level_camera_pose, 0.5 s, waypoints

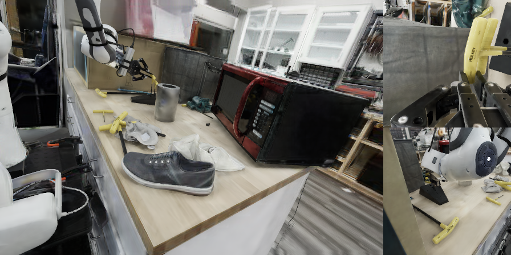R -205 168 1072, 84 31 46, -22 95 -22, 14. Camera 313, 7 38 92, 98 -19 0
R449542518584531546478595478014

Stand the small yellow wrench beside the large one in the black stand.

R449544518583531546478595477000
